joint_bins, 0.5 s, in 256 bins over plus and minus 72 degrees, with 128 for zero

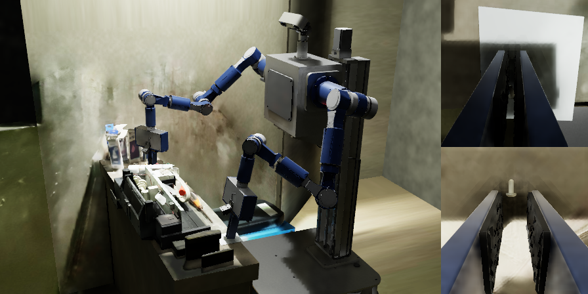R joints -45 80 80 -62 14 106 -32, 537 -325 12, 1 -1 -100, 59 -81 1, 14. L joints -107 -70 123 -119 -21 110 -41, 429 365 23, 20 -1 -98, 0 -100 1, 3. Camera 940 1678 841, -32 -88 -34, -94 34 0

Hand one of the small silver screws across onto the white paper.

128 128 128 128 129 128 127 2 128 128 128 128 128 128 128 53
